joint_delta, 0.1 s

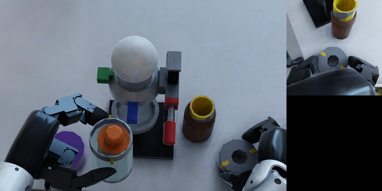R joints -33 -35 49 20 34 44 -42, 339 -144 18, 28 52 -80, 88 -47 0, 61, tips -17 38 129, -19 110 126, -50 35 57. L joints -10 7 -5 -37 24 56 -31, 277 48 200, 6 -96 -26, 100 7 -2, 51, tips 9 49 127, 11 110 134, 44 38 56. Camera 4 -1 863, 46 1 -89, 2 -100 0

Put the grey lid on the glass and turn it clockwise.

R487438474361547597493457 L538446451433569565583455t500500500m500500500
